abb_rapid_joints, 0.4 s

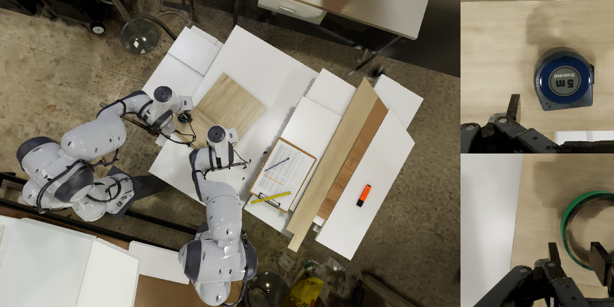R joints -14 18 39 -127 -19 140 35, 491 -65 113, -1 0 -100, -3 100 0, 34. L joints -22 13 10 -132 -5 144 -3, 517 191 110, 0 0 -100, 13 99 0, 88. Camera 412 -169 1309, 5 3 -100, 52 -85 0
T_ROB_R: MoveAbsJ [-13.7,18.3,39.2,-127.5,-18.7,140.1,35.0], vmax, fine, tool0;
T_ROB_R: g_MoveTo 33.7;
T_ROB_L: MoveAbsJ [-22.0,12.6,10.0,-131.6,-4.5,144.1,-3.4], vmax, fine, tool0;
T_ROB_L: g_MoveTo 87.8;

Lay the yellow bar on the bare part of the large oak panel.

T_ROB_R: MoveAbsJ [-15.8,15.2,40.0,-129.5,-15.9,139.9,34.1], vmax, fine, tool0;
T_ROB_R: g_MoveTo 33.2;
T_ROB_L: MoveAbsJ [-22.0,11.4,10.4,-132.5,-4.1,143.8,-3.4], vmax, fine, tool0;
